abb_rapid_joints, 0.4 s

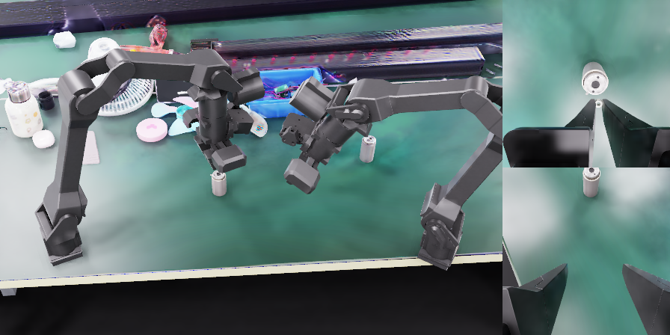R joints 10 73 52 -40 0 0, 111 -92 128, 18 45 -88, 93 -36 0, 53. L joints 4 108 86 -69 0 1, 170 81 91, -1 3 -100, -88 -48 -1, 5. Camera -828 -13 1036, 72 1 -69, 1 -100 0
T_ROB_R: MoveAbsJ [9.8,72.9,52.3,-40.3,0.3,0.4], vmax, fine, tool0;
T_ROB_R: g_MoveTo 53.1;
T_ROB_L: MoveAbsJ [3.8,108.1,86.0,-69.3,-0.1,0.6], vmax, fine, tool0;
T_ROB_L: g_MoveTo 5.1;

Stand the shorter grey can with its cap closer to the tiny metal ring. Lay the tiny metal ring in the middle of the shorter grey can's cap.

T_ROB_R: MoveAbsJ [9.8,72.9,52.2,-40.3,0.3,0.5], vmax, fine, tool0;
T_ROB_R: g_MoveTo 53.3;
T_ROB_L: MoveAbsJ [3.9,109.6,85.8,-67.4,-0.1,0.5], vmax, fine, tool0;
T_ROB_L: g_MoveTo 1.2;
